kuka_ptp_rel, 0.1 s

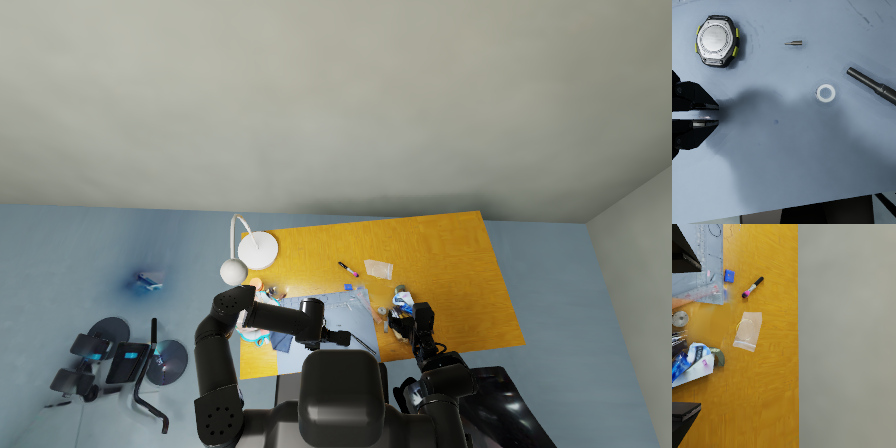R joints 28 -12 -11 -160 -28 79 -7, 353 -233 237, 78 11 -62, 14 -99 -1, 107. L joints -66 25 -112 -110 61 70 4, 268 77 16, 1 0 -100, -100 8 -1, 8. Camera 75 17 1391, 45 -1 -89, 2 -100 2

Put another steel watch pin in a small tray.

L: PTP_REL {A1 -0.08, A2 0.02, A3 -0.06, A4 0.03, A5 -0.09, A6 -0.16, A7 -0.37}
L: GRIP(0.0)
